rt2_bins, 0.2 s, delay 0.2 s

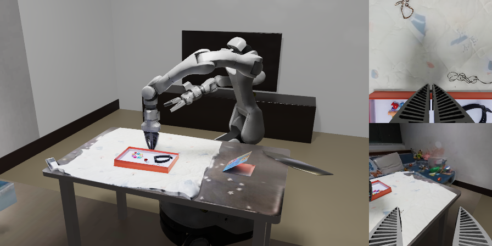R 354 -244 157, 93 4 -37, 3 -100 -1, 119. L 553 83 29, 0 0 -100, -82 57 0, 5. Camera 955 1754 808, -32 -88 -34, -94 34 0

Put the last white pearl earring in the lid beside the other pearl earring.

0 128 128 128 128 128 128 2 136 131 153 127 123 128 255
